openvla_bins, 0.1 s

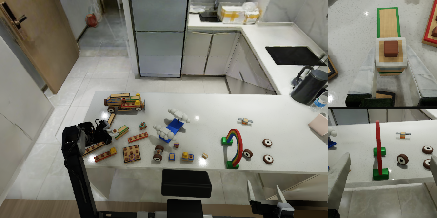R 397 310 683, 11 -75 65, 99 10 -6, 99. L -303 147 1044, 63 -12 77, 69 55 -47, 31. Camera 957, 1 -64 -77

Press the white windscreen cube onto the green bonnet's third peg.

128 128 128 128 128 128 255 128 128 128 128 128 128 0
